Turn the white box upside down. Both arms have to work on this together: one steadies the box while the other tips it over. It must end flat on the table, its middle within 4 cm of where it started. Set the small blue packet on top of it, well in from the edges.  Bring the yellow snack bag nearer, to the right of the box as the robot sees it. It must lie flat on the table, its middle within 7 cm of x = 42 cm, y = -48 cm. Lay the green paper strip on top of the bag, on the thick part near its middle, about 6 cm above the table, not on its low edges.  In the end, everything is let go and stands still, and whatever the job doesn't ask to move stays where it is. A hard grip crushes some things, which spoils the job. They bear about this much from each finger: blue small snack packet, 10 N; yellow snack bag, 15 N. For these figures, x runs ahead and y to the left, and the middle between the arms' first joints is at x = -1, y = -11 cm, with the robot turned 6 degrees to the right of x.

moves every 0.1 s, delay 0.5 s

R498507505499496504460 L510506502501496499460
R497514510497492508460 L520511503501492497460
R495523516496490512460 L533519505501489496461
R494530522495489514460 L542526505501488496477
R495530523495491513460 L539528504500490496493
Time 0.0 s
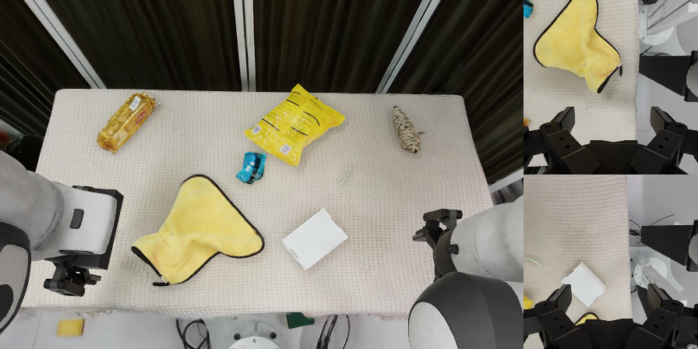C569 R563638265497600501494501400084e557554147 L439640273501600499495499400084e431554155

R494531526495491512460 L540530505499491496500
R493531527495491511474 L540530506499490496500
R493530527496491511490 L541530506500490496500
R493531527496491511500 L543531506500490496500
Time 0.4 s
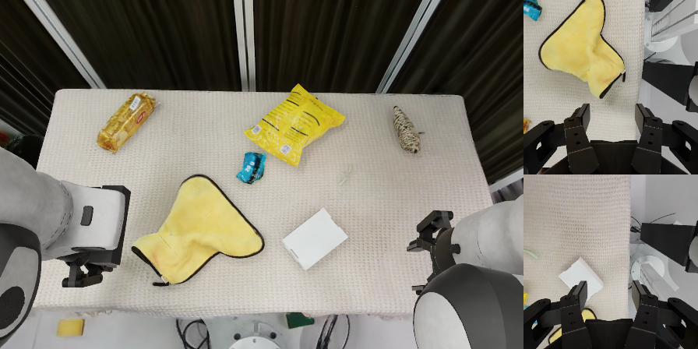C569 R562643268489599499503499400033e559552152 L447643274505600502504502400044e432554157

R494532527496491511500 L544531506500490496500
R495532526496491511500 L542530505499490497500
R495533527496491511499 L542531505499490497500
R496534528496491510499 L543531506499490496500
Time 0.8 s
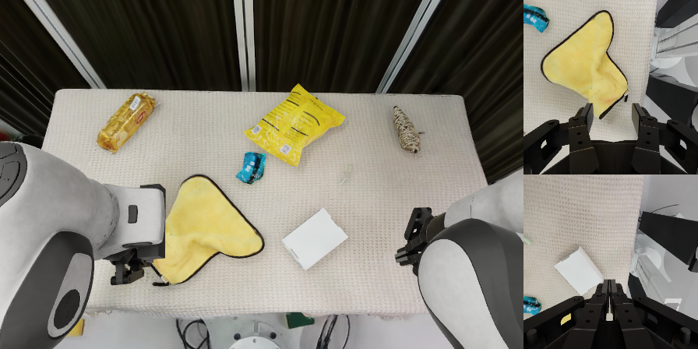C569 R561650273480598494511496401001e562548164 L457648276508600503512502401044e432552161

R496533528496491510499 L543531506499490496500
R496534528496491510499 L543531505499490496500
R496534528496491510499 L544531505499490496500
R496533526495491510499 L544530505499490496500
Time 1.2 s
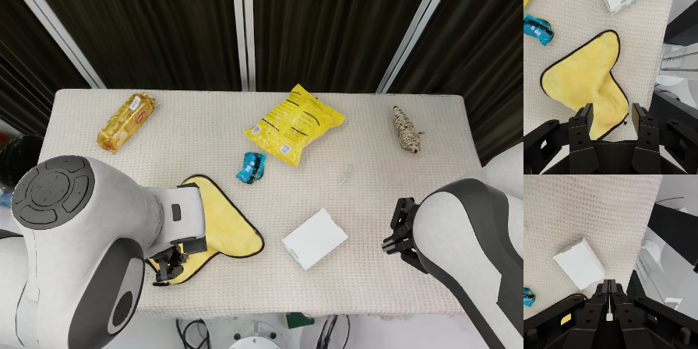C569 R558659279470595488522495403001e563546180 L471656278511599506522503403044e434549169

R495533525495491510499 L545530504499490496500
R495532525495491511499 L546531504499489495500
R495531524495491511499 L545530503499490495500
R496531524495491511499 L545532500499490495500
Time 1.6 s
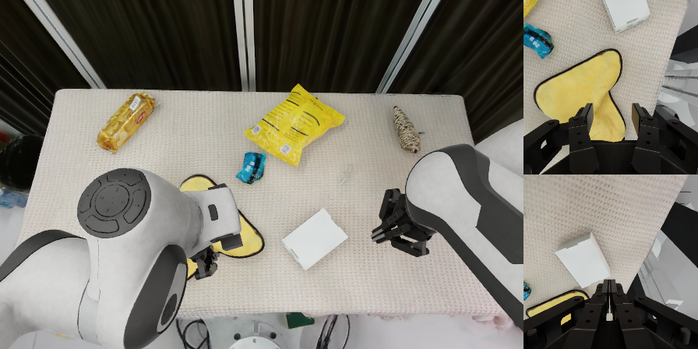C569 R557667285463592484530495405001e563547194 L481663280513599508530504405044e437547176

R497532524495491511499 L545533498499490495500
R498531524495491511499 L544532496499490495500
R500523518496494509499 L532525497498492496500
R500521517496494509499 L528522496498493497500
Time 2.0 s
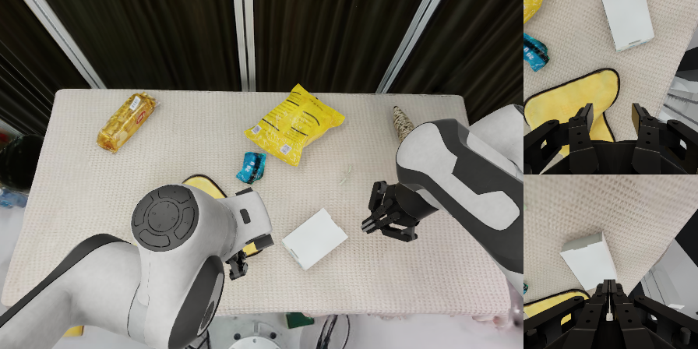C569 R555676291457587477539495408001e561551210 L493670281516598511539504408044e440546186

R498517515497494509499 L523520496499493497500
R497515514497494510499 L522518496500493497500
R497514513497495509499 L520518495500494498500
R497512511497496508499 L516516495500495499500
